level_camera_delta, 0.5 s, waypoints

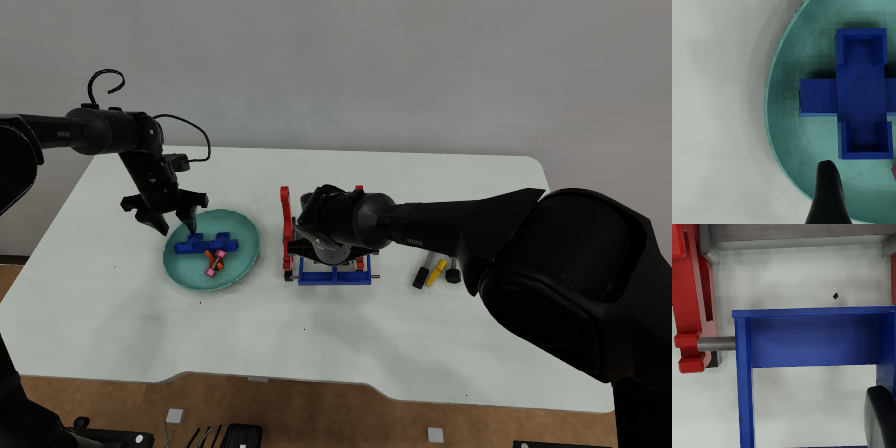R -2 549 315, 5 96 28, 100 -5 -1, 8. L -304 562 390, 0 99 -10, 100 0 6, 47. Camera 658, 0 82 58, 100 0 0

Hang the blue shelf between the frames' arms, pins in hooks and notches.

R480510513500499499492 L500500500500500500499
